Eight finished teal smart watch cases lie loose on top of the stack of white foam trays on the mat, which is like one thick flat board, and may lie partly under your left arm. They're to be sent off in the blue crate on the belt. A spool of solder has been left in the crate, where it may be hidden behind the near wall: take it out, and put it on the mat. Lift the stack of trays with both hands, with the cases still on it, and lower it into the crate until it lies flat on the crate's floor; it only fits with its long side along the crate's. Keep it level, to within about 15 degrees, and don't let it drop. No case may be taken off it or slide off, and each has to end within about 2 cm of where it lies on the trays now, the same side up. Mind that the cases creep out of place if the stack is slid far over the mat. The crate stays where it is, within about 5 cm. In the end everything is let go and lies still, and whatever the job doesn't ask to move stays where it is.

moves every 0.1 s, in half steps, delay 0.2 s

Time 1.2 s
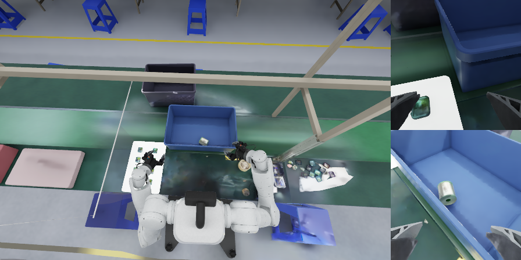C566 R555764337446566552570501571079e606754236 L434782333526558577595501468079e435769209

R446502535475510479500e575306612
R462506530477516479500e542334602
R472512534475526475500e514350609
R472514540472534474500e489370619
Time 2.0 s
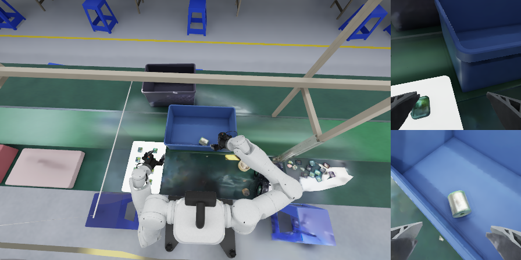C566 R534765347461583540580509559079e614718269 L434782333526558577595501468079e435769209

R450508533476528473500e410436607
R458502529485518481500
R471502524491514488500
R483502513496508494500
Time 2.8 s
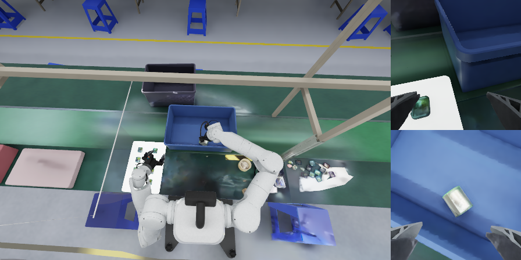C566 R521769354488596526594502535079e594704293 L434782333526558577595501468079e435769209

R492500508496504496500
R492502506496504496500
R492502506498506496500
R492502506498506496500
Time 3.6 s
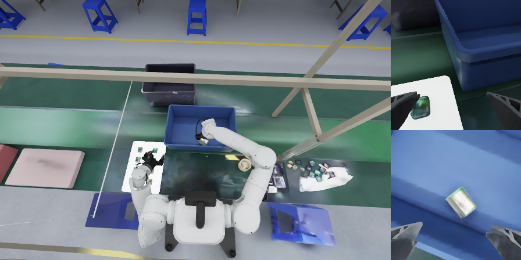C566 R518769356493597522596500529079e586699298 L434782333526558577595501468079e435769209

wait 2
R502508502496494500500
R502514506494488502500
R507526510492482504500
R507532510492478506500
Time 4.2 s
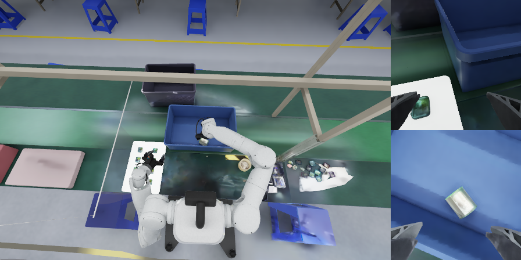C566 R518771357492598520594501533079e585699298 L434782333526558577595501468079e435769209

R509538512490476507500
R509540512488472509500e464426506
R521538519490468503500e446416509
R529540522490466503500e445448511
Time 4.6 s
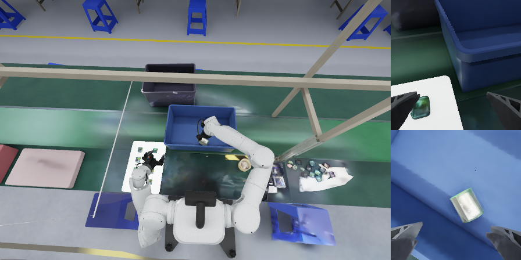C566 R517777358482598512587510549079e583699299 L434782333526558577595501468079e435769209

R529544522488462503500e449488517
R529546520486462505500e447512519
R521534511488476503500e457508515
R518534507490478503500e455512515
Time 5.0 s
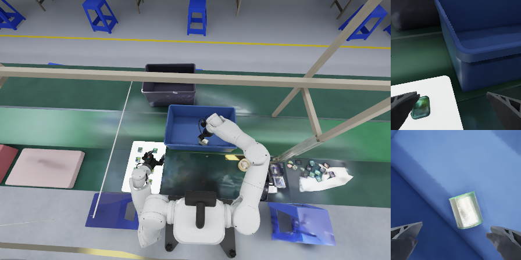C566 R520784362476597502574517565079e575693301 L434782333526558577595501468079e435769209

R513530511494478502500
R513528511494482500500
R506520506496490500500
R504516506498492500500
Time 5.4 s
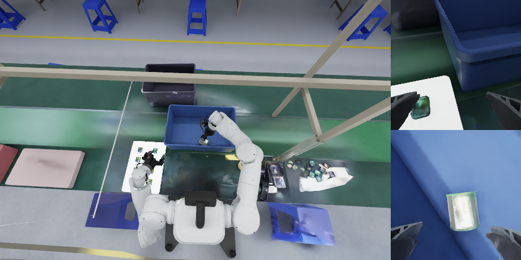C566 R522789364475596492562523575079e567695303 L434782333526558577595501468079e435769209

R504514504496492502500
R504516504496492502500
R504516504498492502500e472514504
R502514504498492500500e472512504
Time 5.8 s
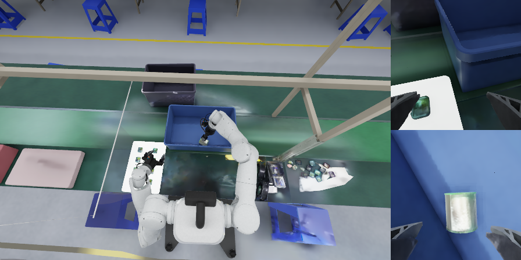C566 R523792364474596488557525578079e563699305 L434782333526558577595501468079e435769209

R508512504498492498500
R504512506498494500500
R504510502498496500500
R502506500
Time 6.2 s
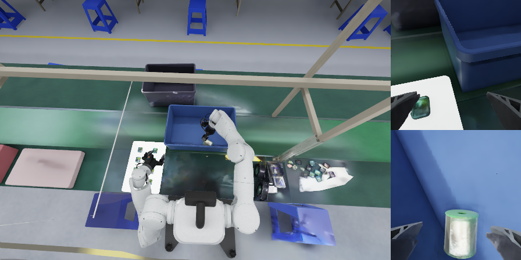C566 R523793365473595485553527581079e559702305 L434782333526558577595501468079e435769209

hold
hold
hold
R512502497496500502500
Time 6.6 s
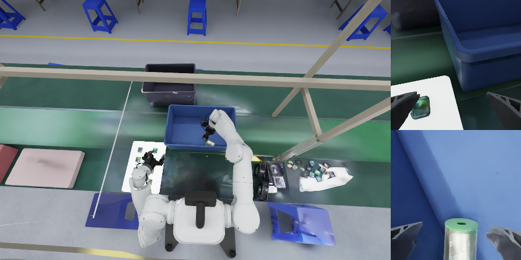C566 R523794365474595485552527581079e558704305 L434782333526558577595501468079e435769209

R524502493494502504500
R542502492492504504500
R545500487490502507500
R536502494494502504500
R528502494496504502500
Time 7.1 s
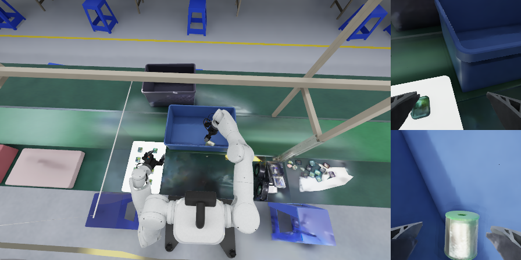C566 R529794363470593480551534579079e560705305 L434782333526558577595501468079e435769209

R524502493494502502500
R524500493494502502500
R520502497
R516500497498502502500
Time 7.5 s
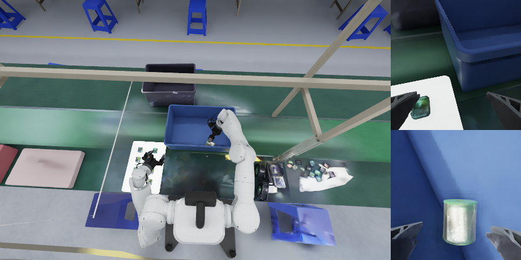C566 R534794362468592477552537577079e563706305 L434782333526558577595501468079e435769209

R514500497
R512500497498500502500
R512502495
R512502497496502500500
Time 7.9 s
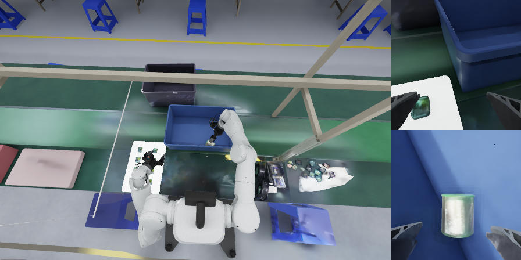C566 R536794361466591476552539576079e564707305 L434782333526558577595501468079e435769209

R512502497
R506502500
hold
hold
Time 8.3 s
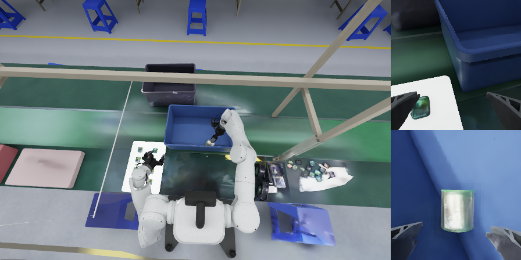C566 R538794361466591475552541575079e564708305 L434782333526558577595501468079e435769209

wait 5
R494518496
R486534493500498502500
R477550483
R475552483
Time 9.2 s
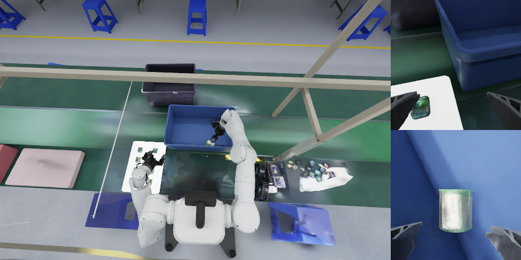C566 R538797360466591475552540575079e564710305 L434782333526558577595501468079e435769209

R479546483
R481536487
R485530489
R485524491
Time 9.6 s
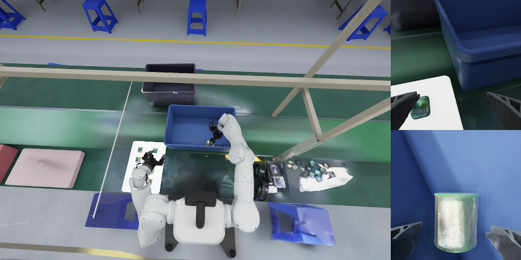C566 R534806358466591475552541575079e563714305 L434782333526558577595501468079e435769209

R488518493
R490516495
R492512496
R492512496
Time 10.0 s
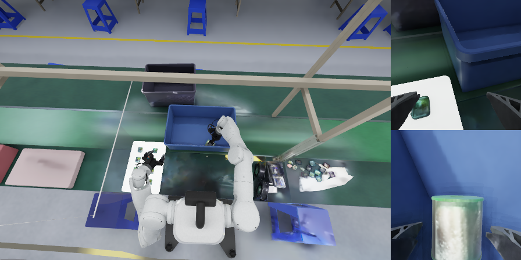C566 R533810357466590474551541575079e562716304 L434782333526558577595501468079e435769209

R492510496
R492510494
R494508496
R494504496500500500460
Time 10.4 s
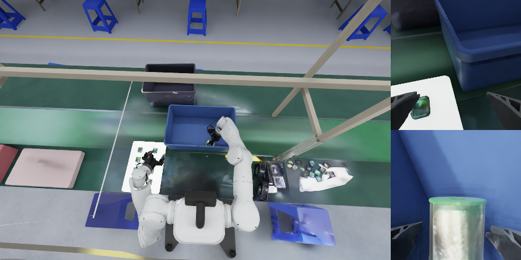C566 R532812356466591475551541576079e562717304 L434782333526558577595501468079e435769209

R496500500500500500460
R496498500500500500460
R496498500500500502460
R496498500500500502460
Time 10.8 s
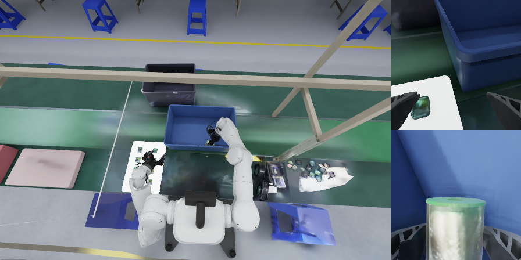C566 R532813356466591475552540576058e562717304 L434782333526558577595501468079e435769209

R496498500500500502460
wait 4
R507480510502500498490
R513462519
R524434535508500496490
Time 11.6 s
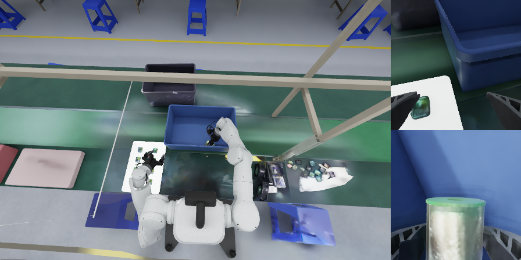C566 R531812356466590475551541576058e562715304 L434782333526558577595501468079e435769209

R531422544512500493490
R537402546517498489490
R541396544521498485490
R542388540523498485490
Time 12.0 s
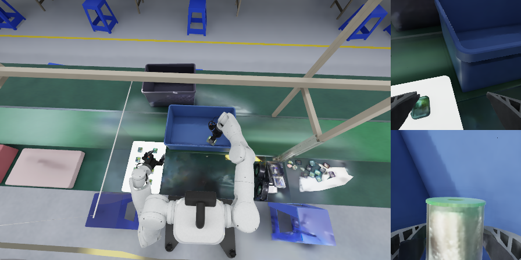C566 R536797363470593481552533578058e565706304 L434782333526558577595501468079e435769209

R544388537525498483490e547408475
R546388527527496482490e554410465
R533386520529496486490
R525416483521492489490
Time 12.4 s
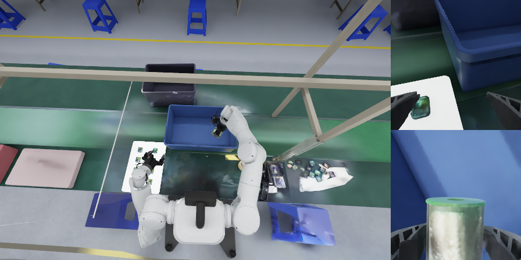C566 R546777370482598496554513583058e573688300 L434782333526558577595501468079e435769209

R517448449512490493490
R512470431506488496490
R508482431506490498490
R506492430504490500490
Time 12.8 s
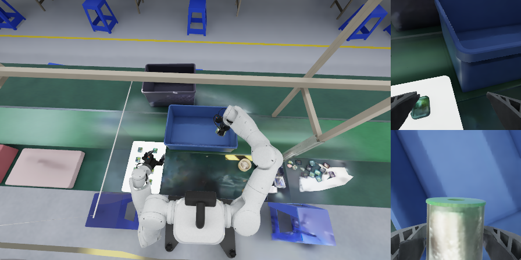C566 R549765362487599505549502587058e583675291 L434782333526558577595501468079e435769209

R502500426500490500490
R503500454500494500490
R503506454502494500490
R505512444502492498490
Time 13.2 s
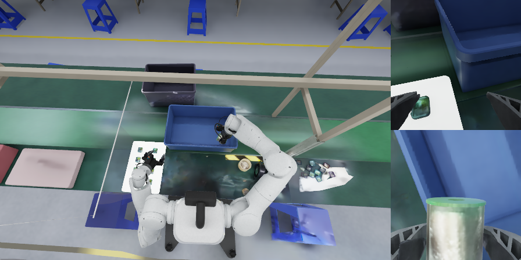C566 R549764349487599505543501590058e592670282 L434782333526558577595501468079e435769209

R502516426500492498490e530486462
R503508456
R504516458500494500490
R505528452502494500490
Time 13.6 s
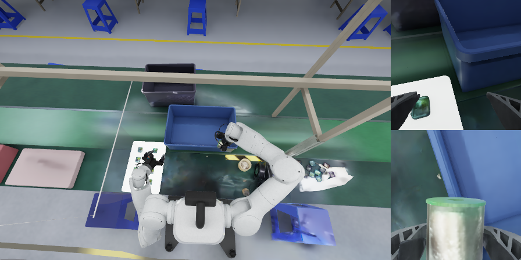C566 R550767337487599505539501592058e598669276 L434782333526558577595501468079e435769209

R504540434500494500490
R502524458e509494485
R502532462500496500490e502496494
R506544464
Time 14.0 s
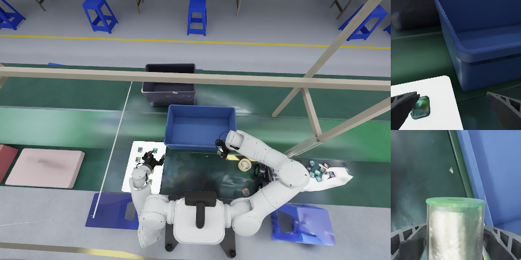C566 R550773327486599504536501593058e602670273 L434782333526558577595501468079e435769209

R503556446498496498490
R500538464
R500542466
R502554466
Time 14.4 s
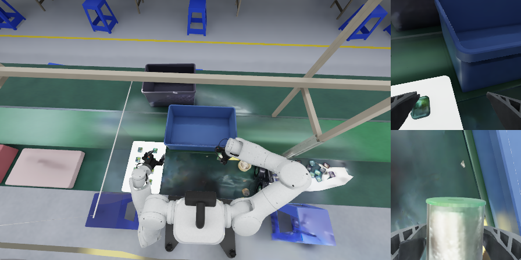C566 R550781319487599504534501594058e604672272 L434782333526558577595501468079e435769209

R501566452498498500490
R502544468
R502546470
R502556472
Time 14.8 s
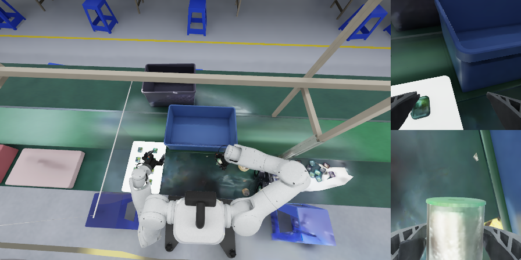C566 R550790313486599504533500594058e606676274 L434782333526558577595501468079e435769209

R502566460498498500490
R502548472
R501542482
R502540494
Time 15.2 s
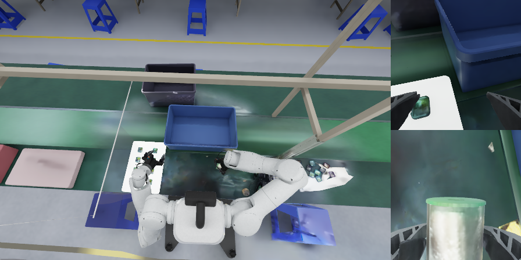C566 R550801308486599505532500595058e606681276 L434782333526558577595501468079e435769209

R502538494
R502530498
R500526498
R500520500
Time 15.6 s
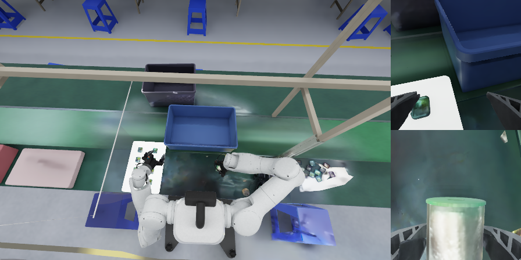C566 R550807307486599504532500595058e606685279 L434782333526558577595501468079e435769209

R500516498
R500514500
R500512500
R502512502
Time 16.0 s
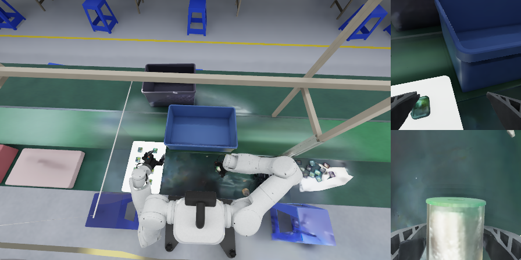C566 R550811306486599504533500595058e605687281 L434782333526558577595501468079e435769209

R500512502
R500510500
R500506500
hold
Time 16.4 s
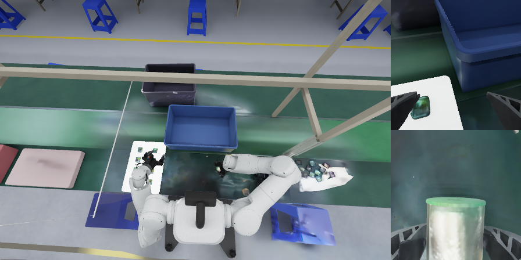C566 R550813306486599504532500595058e605688281 L434782333526558577595501468079e435769209

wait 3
R500504502
R500506500
R500504500500498498521
R500502500500498498521
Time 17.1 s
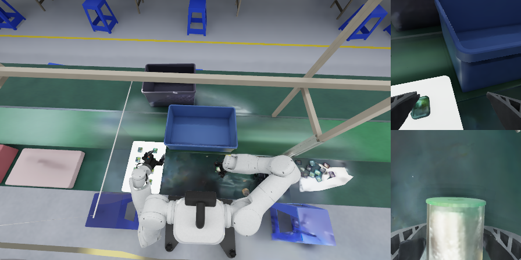C566 R550813306486599505532500595058e604689282 L434782333526558577595501468079e435769209

R500502500500500500518
hold
hold
hold
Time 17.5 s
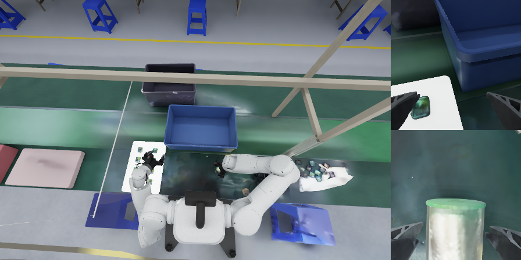C566 R550813307486599505532500595077e604689282 L434782333526558577595501468079e435769209

hold
R504484498
R506468498
R506446500
R508434500
R506434502
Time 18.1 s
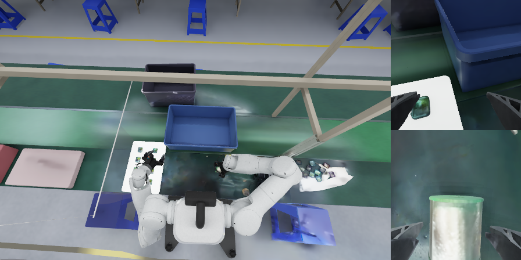C566 R551808306487599504532500595077e606686279 L434782333526558577595501468079e435769209

R506440502e522476457
R504464500e514490473
R498486502
hold
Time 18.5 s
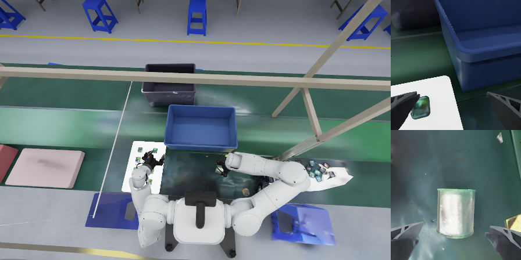C566 R553798306487599505532500595077e609681272 L434782333526558577595501468079e435769209

hold
hold
R486490499500498508500
R474480500503498514500
R460466502505498524500
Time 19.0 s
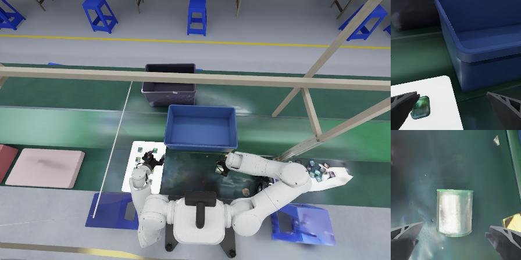C566 R551797306485599505531500595077e610681270 L434782333526558577595501468079e435769209

R450458503508496532500
R444450505508496536500
R440448503508496536500
R440448505510496535500
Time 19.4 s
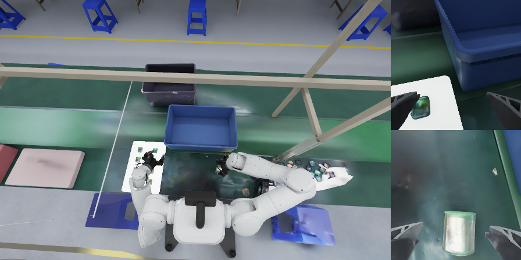C566 R542789306465593508528502596077e615682263 L434782333526558577595501468079e435769209

R438448504510496537500e530540460
R438446504508496538500e526544464
R438446504508496538500
R438448504508494538500
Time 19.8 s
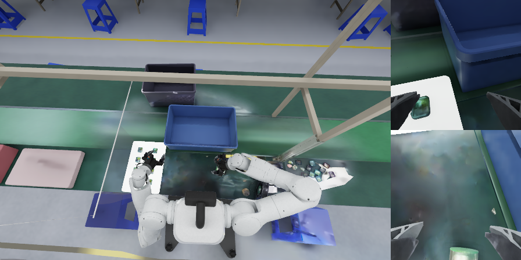C566 R529778307441580513525503597077e620687256 L434782333526558577595501468079e435769209

R440450501508494538500
R442450501508496536500
R440450501506496536500
R438450502506496538500
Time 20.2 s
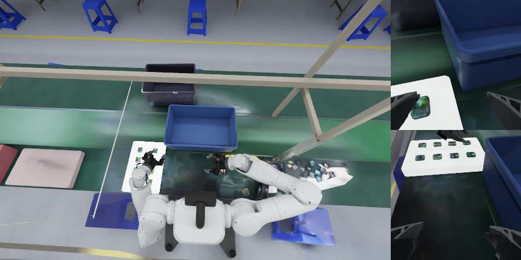C566 R516767308422560515520503598077e621692255 L434782333526558577595501468079e435769209

R442454501508496536500e495522524
R442454501508494536500e494524528
R440452501506494536500
R440454501506496536500
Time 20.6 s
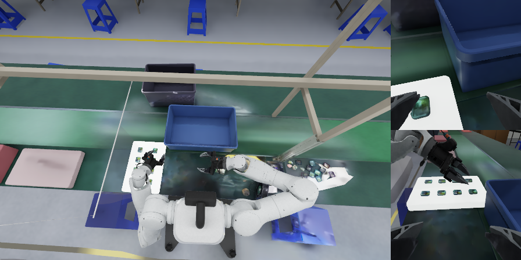C566 R504756308408536514516501599077e620695259 L434782333526558577595501468079e435769209

R440454499508496536500
R464478498503496520500
R488498497
hold
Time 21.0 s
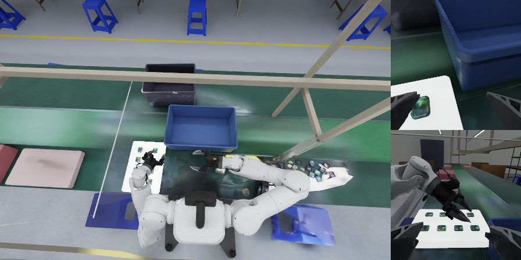C566 R493747309402514513513500599077e617697266 L434782333526558577595501468079e435769209

hold
hold
R484514499502500492500 L484504497500506504460
R470532500501502484500 L470508496500512508460
R456544495503500478500 L450514493501516514460
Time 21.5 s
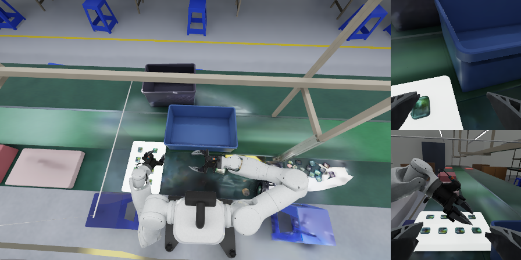C566 R493749309402516514514499599077e615697270 L434782333528557577594501465066e432768209

R450550493502500474500 L441516491501520516460
R457540492503498480500 L447514491499516514466
R457540492503498480500e461502546 L447514491499516514483
R454550499502502474500e451504553 L445514491501520514500
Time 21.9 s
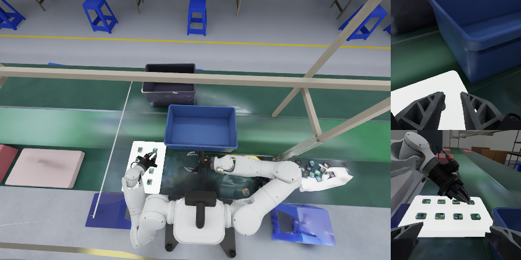C566 R484757309406531514514496599077e608695279 L424784331531560574588511454000e424764209

R450544495503502476500 L441516491501518514500
R450546493503500476500 L441516489501518514500
R450550495502500474500 L441516489501520516500
R452546497505500476500 L441514491501518514500
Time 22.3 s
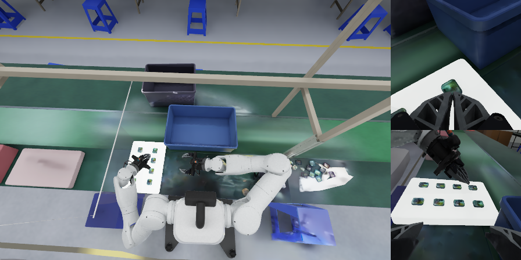C566 R475767309414548517515491598077e597695289 L415786330536562570579520442000e415760210

R450546497505500476500e426516544 L441514491499520514500
R448550497502500474500e420522543 L439514490499520516500
R450544495503500478500 L443512491501518516500
R450546495503500478500 L443514491501518514500
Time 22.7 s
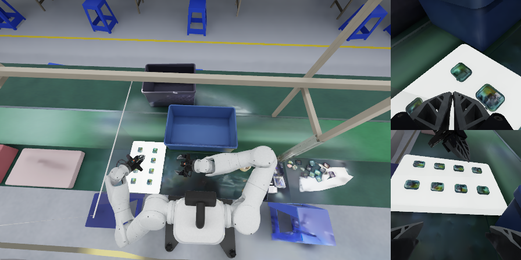C566 R466778309425563519514486598077e582696299 L404789328540565565566529431000e408755213

R448550497502500474500 L439516492501520514500
R450546497505500476500 L442512493501518514500
R448544499505500478500e413528513 L442512493501518514500e461458518
R448550497503502476500e408536507 L439514492501522516500e457452521
